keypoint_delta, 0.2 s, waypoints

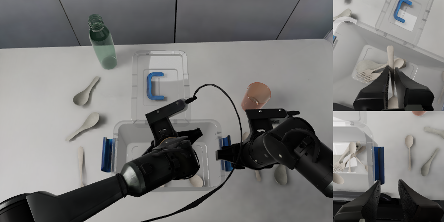R 183 657 164, -7 99 10, 100 6 3, 35. L -3 684 208, -10 92 38, 88 -9 46, 7. Camera 834, 0 92 40, 100 0 0

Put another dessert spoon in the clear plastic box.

R538507509492499495500500504 L513544496495501497508500504
